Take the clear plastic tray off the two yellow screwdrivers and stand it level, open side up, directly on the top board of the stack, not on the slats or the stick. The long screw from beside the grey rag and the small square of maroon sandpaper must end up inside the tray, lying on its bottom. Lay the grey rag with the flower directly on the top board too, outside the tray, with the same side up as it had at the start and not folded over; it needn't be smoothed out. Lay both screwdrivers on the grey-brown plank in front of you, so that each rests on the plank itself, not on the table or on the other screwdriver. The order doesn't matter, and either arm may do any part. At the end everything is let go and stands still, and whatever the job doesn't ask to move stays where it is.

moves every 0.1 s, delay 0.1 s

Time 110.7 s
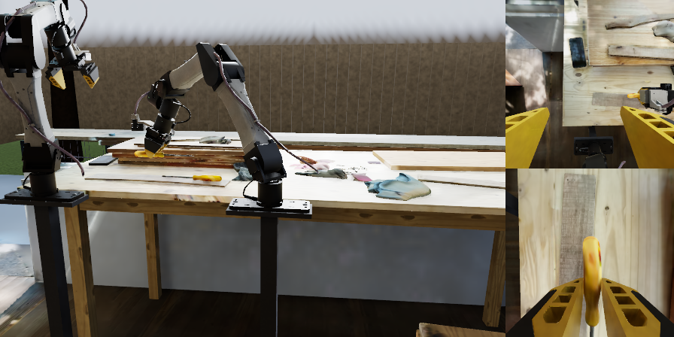C512 R415558577459591502513503599020 L359504586507586550600498491094

R459513503500505497490
R459516502501505497490
R460518502501505497490
R474516503501505496490
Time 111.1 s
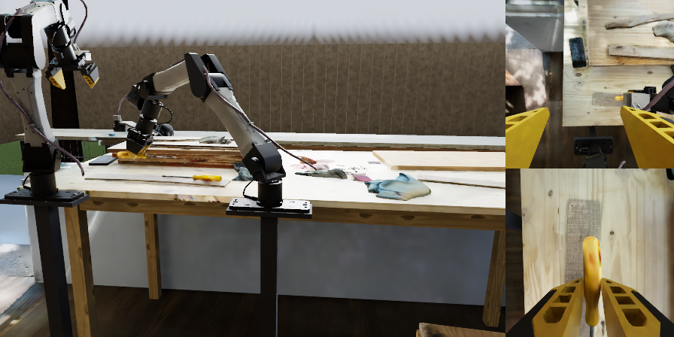C512 R401560576460591503514503599020 L359504586507586550600498491094

R478518503501505497490
R479519503501505497490
R478519504501505497490
R484520501500504496490
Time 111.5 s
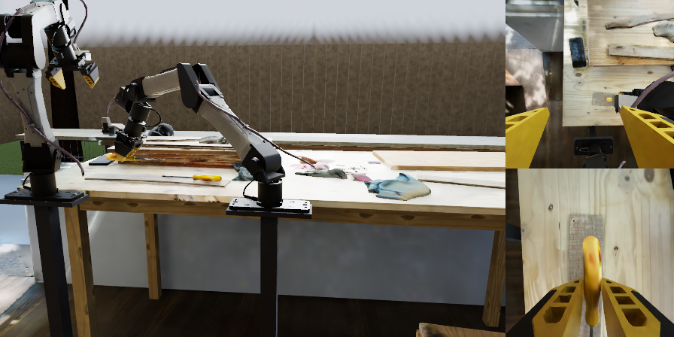C512 R395561575460591504516503599020 L359504586507586550600498491094

R490522501501503497490
R494522503501503497490
R495523505502503497490
R496526503501502496490
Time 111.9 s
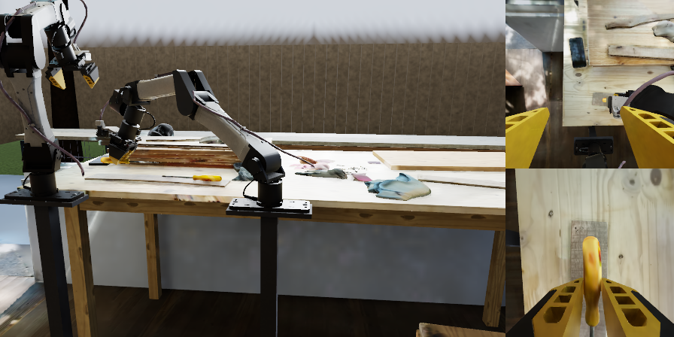C512 R391563575460592504517503599020 L359504586507586550600498491094

R495526503501502497490
R495524502501502497490
R495522502501502497490
R496523502501502497490
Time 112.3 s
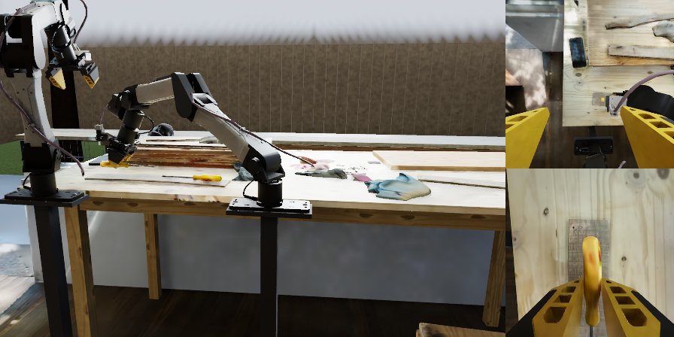C512 R390567575460592504517504598020 L359504586507586550600498491094

R496521502501502497490
R498517503502502497490
R499516503501502497490
R499516503501502497490
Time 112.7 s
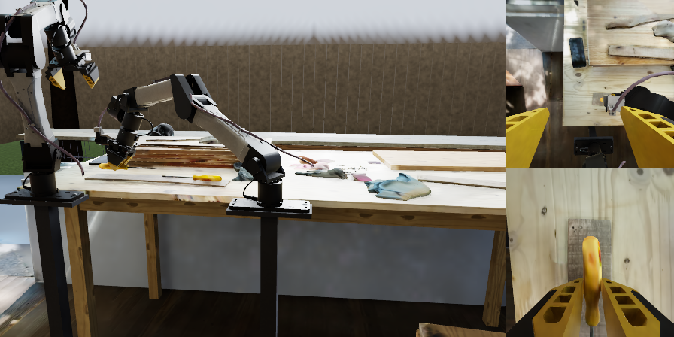C512 R389568574460592504518504598020 L359504586507586550600498491094

R499516502501501497490
R499516502501501497490
R499513502
R499506502
R498499503
